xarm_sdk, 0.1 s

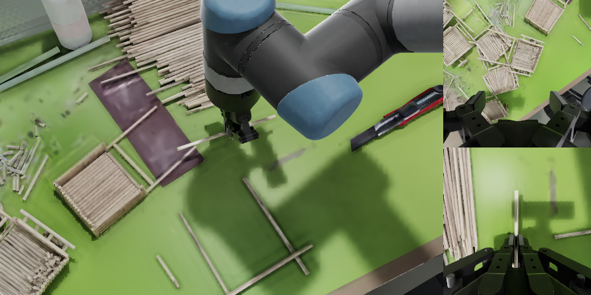R 385 -72 54, 0 0 -100, -100 8 0, 4. L 325 322 306, -2 3 -100, -66 -75 -1, 85. Camera 52 106 792, 38 -18 -91, -43 -90 0
right.set_servo_cartesian([385.2, -71.8, 53.6, -179.9, -0.2, -94.8])
right.set_gripper_position(42)
left.set_servo_cartesian([325.1, 321.8, 305.8, -179.5, 1.8, -41.2])
left.set_gripper_position(850)

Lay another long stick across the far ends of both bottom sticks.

right.set_servo_cartesian([297.9, -21.9, 46.5, -179.9, -0.2, -86.0])
right.set_gripper_position(3)
left.set_servo_cartesian([325.0, 321.8, 305.7, -179.5, 1.8, -41.2])
